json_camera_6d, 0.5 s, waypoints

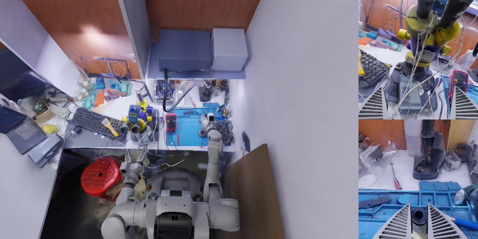R 201 -31 1392, -5 -46 89, 100 -4 3, 28. L -270 191 1179, 2 -71 71, 95 -21 -24, 119. Camera 1338, 1 -40 -92
{"right": {"position": [0.201, -0.031, 1.392], "rotation": [-0.022, -0.886, -0.464, 0.999, -0.042, 0.033], "gripper": 0.028}, "left": {"position": [-0.270, 0.191, 1.179], "rotation": [-0.321, -0.674, -0.665, 0.947, -0.212, -0.243], "gripper": 0.119}}

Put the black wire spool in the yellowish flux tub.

{"right": {"position": [0.203, -0.027, 1.388], "rotation": [-0.022, -0.877, -0.480, 0.999, -0.042, 0.032], "gripper": 0.023}, "left": {"position": [-0.270, 0.191, 1.179], "rotation": [-0.321, -0.674, -0.665, 0.947, -0.212, -0.243], "gripper": 0.119}}
